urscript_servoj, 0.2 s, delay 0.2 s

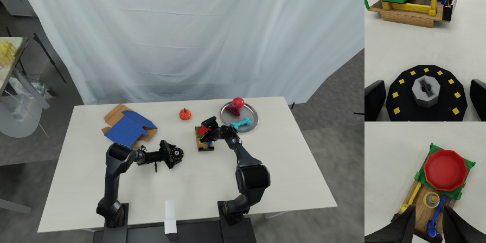R joints -20 93 -58 18 34 -33, 373 -195 135, 43 22 -88, 46 -89 -1, 28. L joints -29 124 -43 52 -53 -14, 320 -17 15, 32 -82 -47, -93 -36 0, 90. Camera -149 -11 1054, 56 -4 -83, -3 -100 3
servoj([-0.3526, 1.6283, -1.0126, 0.3177, 0.5983, -0.5801]) # right
rq_move(184) # right
servoj([-0.5112, 2.1579, -0.7500, 0.9054, -0.9176, -0.2445]) # left
rq_move(25) # left

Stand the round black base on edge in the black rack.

servoj([-0.3588, 1.6167, -1.0223, 0.2962, 0.6152, -0.5653]) # right
servoj([-0.5178, 2.1621, -0.7601, 0.8964, -0.9036, -0.2469]) # left
rq_move(79) # left
